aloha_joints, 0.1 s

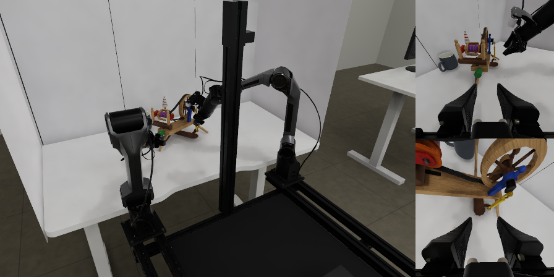R joints 47 94 -64 -43 41 39, 349 -83 127, 63 5 -77, 44 -84 31, 49. L joints -7 69 -19 68 -43 -41, 271 148 132, 63 -68 -37, -73 -68 -1, 41. Camera -711 420 705, 77 -40 -50, -46 -89 0
[-0.121, 1.204, -0.325, 1.184, -0.746, -0.715, 0.41, 0.826, 1.639, -1.118, -0.747, 0.711, 0.685, 0.49]

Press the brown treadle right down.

done
